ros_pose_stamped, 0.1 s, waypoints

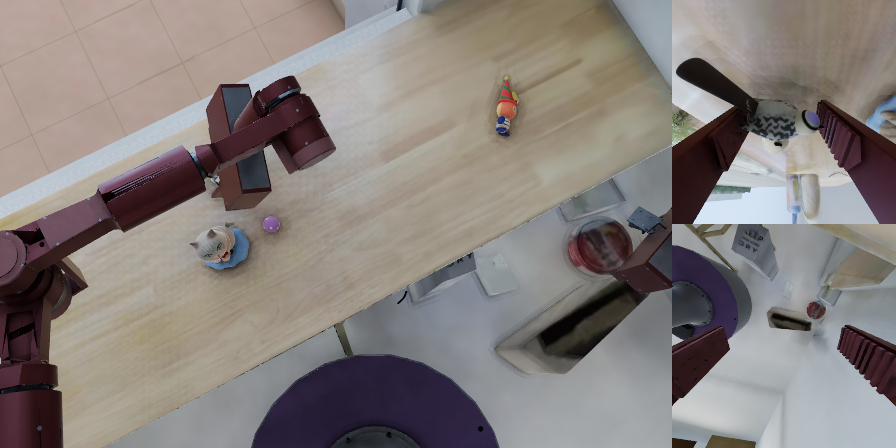R 317 -417 82, 0 1 -100, 63 -78 -1, 92. L 529 194 25, -4 42 -91, -100 -9 0, 52. Camera 224 45 1044, 19 -3 -98, -13 -99 0
right_pose: {position: {x: 0.3173, y: -0.4169, z: 0.0818}, orientation: {x: -0.942, y: -0.335, z: 0.000, w: 0.003}}
right_gripper: {position: 0.0920}
left_pose: {position: {x: 0.5292, y: 0.1941, z: 0.0248}, orientation: {x: -0.720, y: 0.660, z: 0.160, w: 0.146}}
left_gripper: {position: 0.0521}

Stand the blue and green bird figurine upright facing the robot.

right_pose: {position: {x: 0.3173, y: -0.4170, z: 0.0818}, orientation: {x: -0.942, y: -0.335, z: 0.000, w: 0.003}}
left_pose: {position: {x: 0.5398, y: 0.1977, z: 0.0548}, orientation: {x: -0.757, y: 0.645, z: 0.040, w: 0.096}}
left_gripper: {position: 0.0405}
